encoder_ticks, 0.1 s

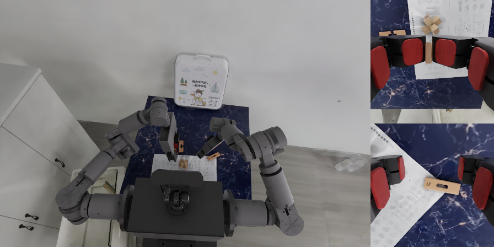R joints 40 115 92 78 -150 -39 138, 445 -155 67, 19 16 -97, 66 -75 0, 106. L joints -163 -112 145 -74 -63 116 10, 365 42 182, -5 -13 -99, -99 12 4, 2. Camera -156 -29 1333, 54 2 -84, 4 -100 1
2505,3353,3095,2938,345,1604,3623,106,194,779,3693,1205,1330,3366,2165,2

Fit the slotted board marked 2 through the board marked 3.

2544,3328,3076,3042,402,1665,3640,106,194,779,3693,1205,1330,3366,2165,0
